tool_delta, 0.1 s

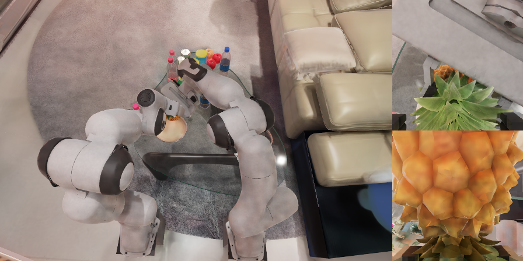R -133 954 688, -69 49 -53, 71 28 -65, 54. L -142 916 665, 14 88 46, 95 0 -30, 78. Camera 1175, 0 86 51, 100 0 0

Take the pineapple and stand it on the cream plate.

R500500500500500500460 L501501500500501499501
